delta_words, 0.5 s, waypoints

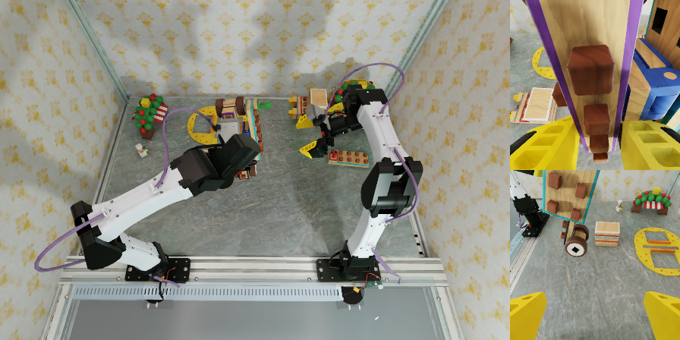R 147 690 504, -89 46 -5, -5 2 100, 86. L -50 649 438, 11 58 81, 99 -15 -2, 31. Camera 954, 1 87 49, 100 -1 0

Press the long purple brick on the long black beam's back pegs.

R tipaway 0 open 1 L left 69 up 1 near 15 tipnear 10 cw 11 tipleft 26 close 31
